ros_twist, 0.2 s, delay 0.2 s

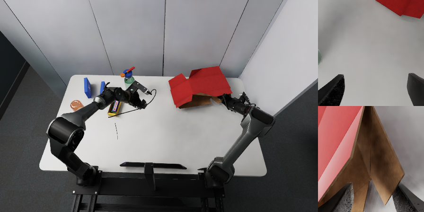R 453 -426 55, 74 40 -54, -20 -64 -75, 45. L 361 69 166, 38 -40 -83, -62 -78 10, 72. Camera -158 -40 978, 51 1 -86, 2 -100 0

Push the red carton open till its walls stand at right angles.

right_twist: {linear: {x: 0.000, y: 0.000, z: 0.000}, angular: {x: 0.00, y: 0.00, z: 0.00}}
right_gripper: {position: 0.044}
left_twist: {linear: {x: -0.004, y: -0.114, z: 0.066}, angular: {x: -0.12, y: -0.02, z: -0.35}}
left_gripper: {position: 0.072}
